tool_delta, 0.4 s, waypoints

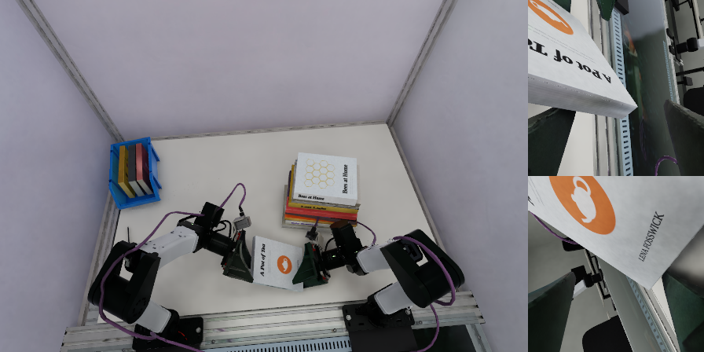R 89 931 218, -92 36 -17, 36 93 4, 81. L -55 861 229, 92 20 -33, -4 -81 -58, 80. Camera 976, -2 84 54, 100 2 0

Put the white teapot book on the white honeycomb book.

R501504501497502500501 L519484510528519469501
